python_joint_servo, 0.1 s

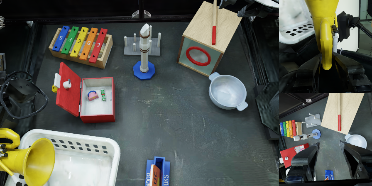R joints -19 -27 13 -19 81 87, 148 -211 331, 43 24 -87, -19 -92 -35, 45. L joints 19 -42 52 -42 101 33, -109 370 215, -72 11 -68, -65 25 72, 21. Camera -296 21 770, 45 -1 -89, -2 -100 -1
right.servo_j([-0.326, -0.473, 0.231, -0.333, 1.412, 1.526])
right.gripper.move(0.045)
left.servo_j([0.327, -0.736, 0.904, -0.726, 1.768, 0.584])
left.gripper.move(0.021)

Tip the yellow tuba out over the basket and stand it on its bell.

left.servo_j([0.318, -0.724, 0.895, -0.725, 1.771, 0.569])
left.gripper.move(0.000)
